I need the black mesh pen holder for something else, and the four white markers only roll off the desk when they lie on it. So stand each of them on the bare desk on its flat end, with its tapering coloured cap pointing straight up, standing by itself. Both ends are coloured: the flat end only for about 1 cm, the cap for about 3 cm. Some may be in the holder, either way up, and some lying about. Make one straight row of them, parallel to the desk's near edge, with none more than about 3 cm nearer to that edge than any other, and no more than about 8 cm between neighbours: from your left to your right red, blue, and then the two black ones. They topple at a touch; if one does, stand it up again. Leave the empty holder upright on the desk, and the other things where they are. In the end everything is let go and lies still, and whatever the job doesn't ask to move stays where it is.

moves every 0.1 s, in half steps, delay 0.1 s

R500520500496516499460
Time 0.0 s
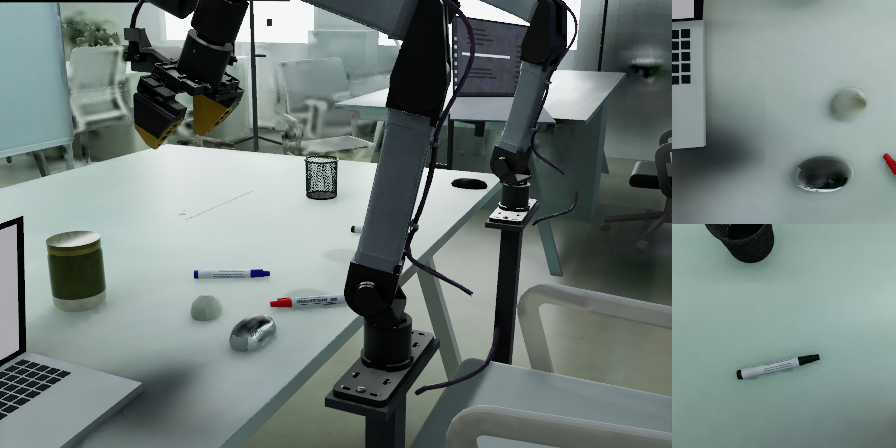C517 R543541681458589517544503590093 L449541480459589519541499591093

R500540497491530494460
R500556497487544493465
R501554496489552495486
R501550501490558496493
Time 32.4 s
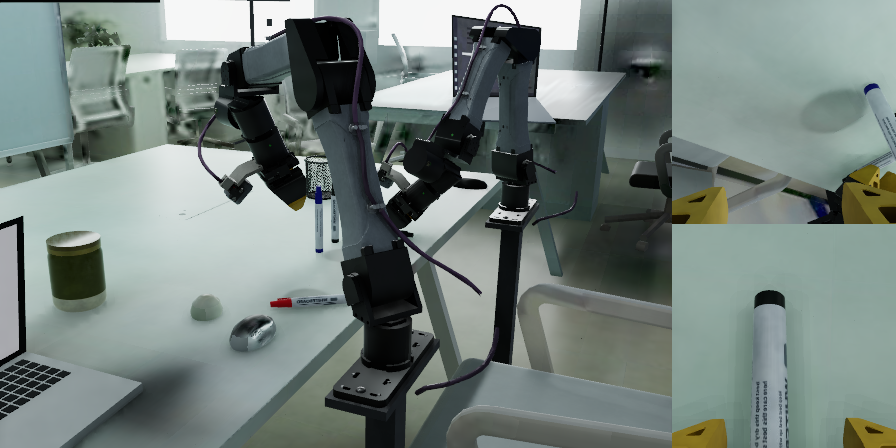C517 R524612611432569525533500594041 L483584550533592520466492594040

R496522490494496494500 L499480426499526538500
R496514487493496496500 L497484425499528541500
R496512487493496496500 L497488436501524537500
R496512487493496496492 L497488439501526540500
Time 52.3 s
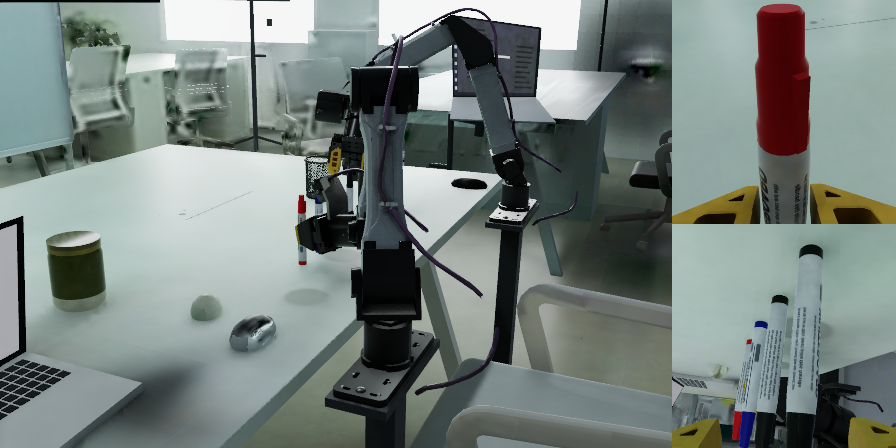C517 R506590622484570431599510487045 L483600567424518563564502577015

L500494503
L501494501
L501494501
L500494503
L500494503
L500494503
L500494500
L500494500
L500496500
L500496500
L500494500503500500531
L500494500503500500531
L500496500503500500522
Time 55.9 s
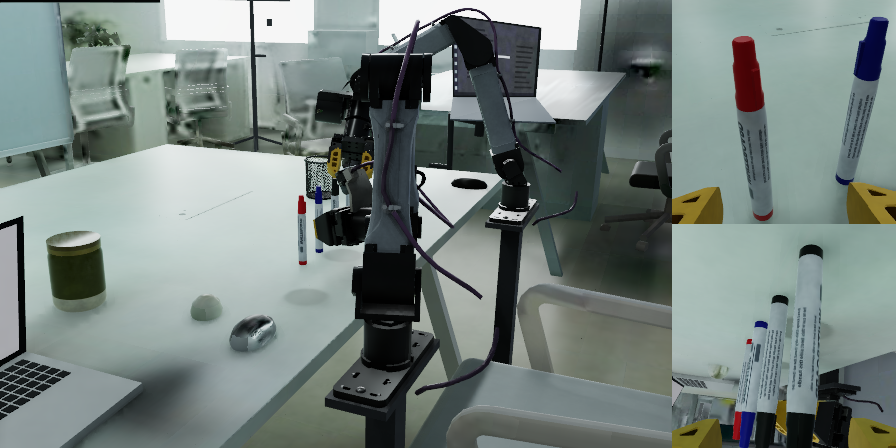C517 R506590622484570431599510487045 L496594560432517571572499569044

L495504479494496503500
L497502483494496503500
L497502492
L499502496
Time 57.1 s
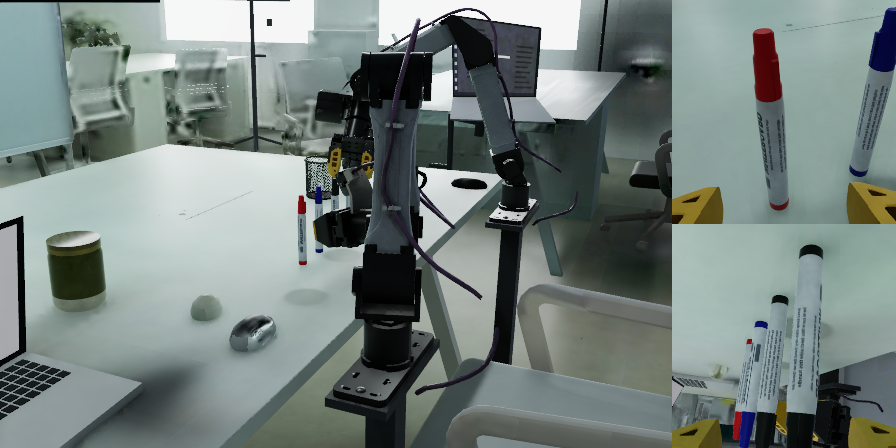C517 R506590622484570431599510487045 L495594557430518569571501571044

hold
hold
hold
hold
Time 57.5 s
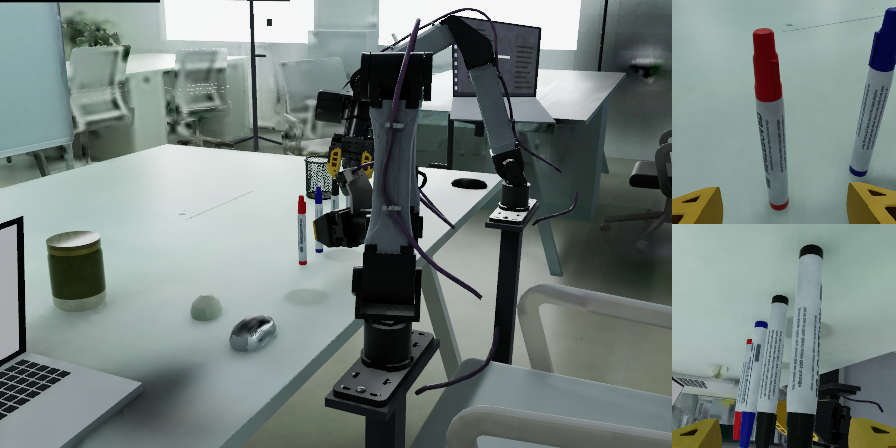C517 R506590622484570431599510487045 L495594557430518569571501571044

hold
hold
hold
hold
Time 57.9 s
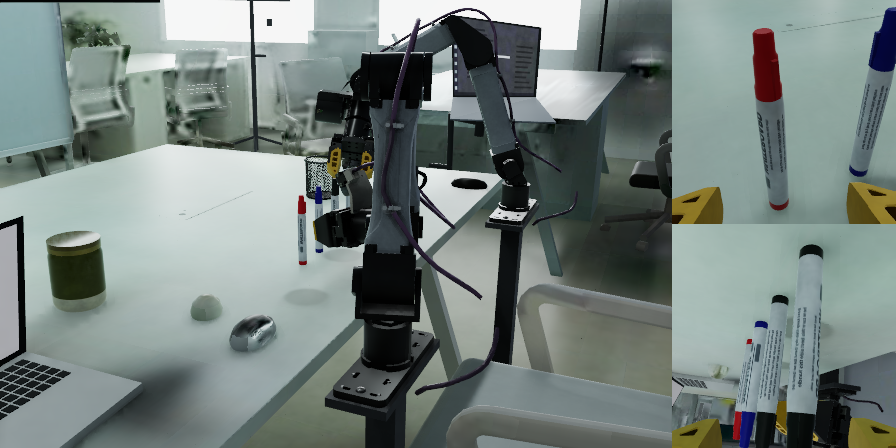C517 R506590622484570431599510487045 L495594557430518569571501571044

done
